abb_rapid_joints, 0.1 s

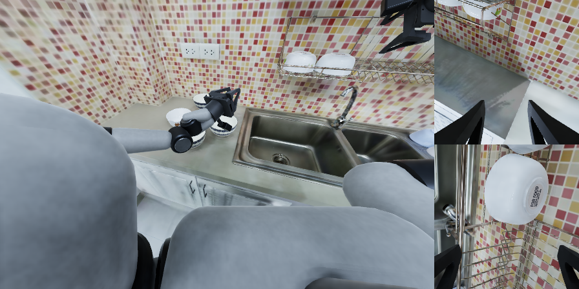R joints 5 114 52 -94 26 5 -71, 569 -456 406, 69 -6 -72, 72 -7 69, 89. L joints -61 61 -82 -125 -116 42 -16, 495 9 267, 74 -61 29, 66 72 -19, 40. Torso joints 516. Base. Camera 65 61 438, 70 1 -71, 1 -100 0
T_ROB_R: MoveAbsJ [5.2,113.8,51.5,-93.6,25.9,5.2,-70.7], vmax, fine, tool0;
T_ROB_R: g_MoveTo 88.9;
T_ROB_L: MoveAbsJ [-60.6,60.9,-81.8,-124.9,-116.1,41.9,-16.1], vmax, fine, tool0;
T_ROB_L: g_MoveTo 40.0;
Set_torso [515.6];
Set_base [0.0,0.0,0.0];

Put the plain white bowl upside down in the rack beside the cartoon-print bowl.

T_ROB_R: MoveAbsJ [3.3,111.9,52.1,-94.3,25.0,5.6,-71.9], vmax, fine, tool0;
T_ROB_R: g_MoveTo 89.9;
T_ROB_L: g_MoveTo 40.9;
